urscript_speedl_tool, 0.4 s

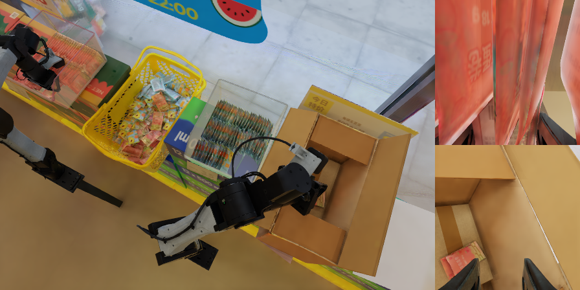R 226 638 154, 81 52 28, 55 -48 -69, 33. L -652 926 613, 2 100 3, 89 0 -46, 48. Camera 1208, -1 93 37, 100 1 0

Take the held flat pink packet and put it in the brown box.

speedl(in_tool([0.030, -0.102, -0.062, 0.29, 0.32, 0.11]), a=5) # right
rq_move(154) # right
speedl(in_tool([0.018, 0.003, -0.132, -0.01, 0.51, 0.01]), a=5) # left
rq_move(142) # left
